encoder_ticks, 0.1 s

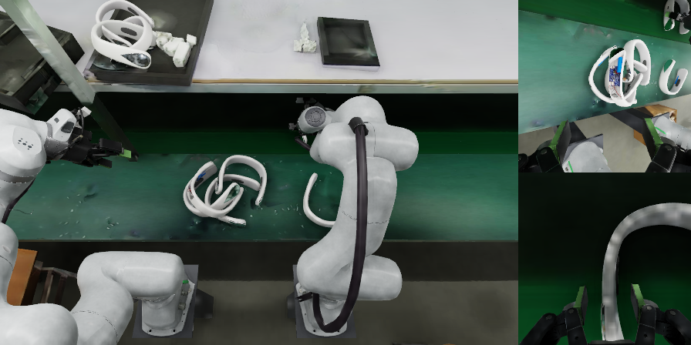R joints -6 39 1 -112 -69 181 63, 685 -245 32, 50 -1 -86, 3 -100 4, 58. L joints -1 -42 34 -146 -12 106 23, 332 376 352, 21 -51 -83, 5 -84 53, 88. Camera -102 -48 1116, 46 0 -89, 0 -100 0
1980,2487,2056,769,1259,4110,2760,58,2036,1566,2433,384,1908,3258,2313,88

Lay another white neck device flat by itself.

1978,2478,2059,761,1262,4108,2757,58,2036,1566,2433,384,1908,3258,2313,88
